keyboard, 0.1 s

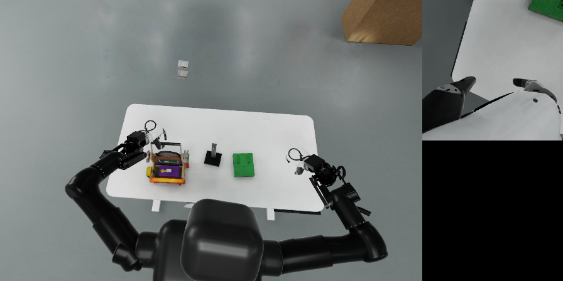R 396 1003 311, 6 98 -16, -34 17 93, 51, tips -18 108 204, -17 181 219, -32 110 174, -53 115 167, -72 125 156. L -220 1039 450, 49 86 -16, 9 13 99, 31, tips 30 113 189, 33 179 200, 39 126 148, 60 131 142, 82 134 135. Camera 1247, 1 91 41, 100 -1 0

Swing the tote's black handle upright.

R> x2 L> d1 f2 z6
